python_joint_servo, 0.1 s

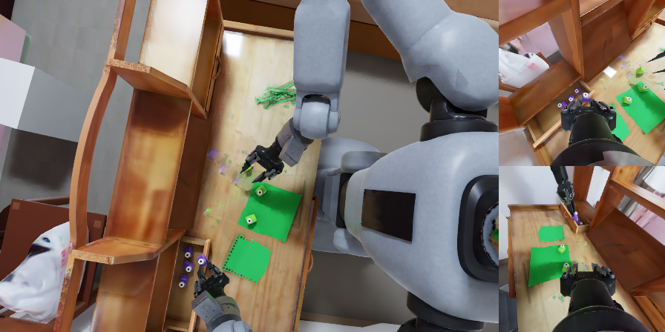R joints 27 45 -112 136 75 -12 42, 325 -37 90, 48 48 -74, 83 -51 22, 42. L joints -41 -17 106 -120 -83 38 -6, 421 220 98, 35 -28 -89, -71 -70 -6, 22. Camera 321 -28 992, 0 -4 -100, -99 -11 0
right.servo_j([0.465, 0.791, -1.949, 2.365, 1.314, -0.208, 0.735])
right.gripper.move(0.042)
left.servo_j([-0.720, -0.296, 1.848, -2.089, -1.446, 0.663, -0.101])
left.gripper.move(0.022)

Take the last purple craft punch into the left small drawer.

right.servo_j([0.330, 0.711, -2.003, 2.377, 1.208, -0.052, 0.861])
right.gripper.move(0.043)
left.servo_j([-0.702, -0.232, 1.823, -2.023, -1.663, 0.647, -0.287])
left.gripper.move(0.011)
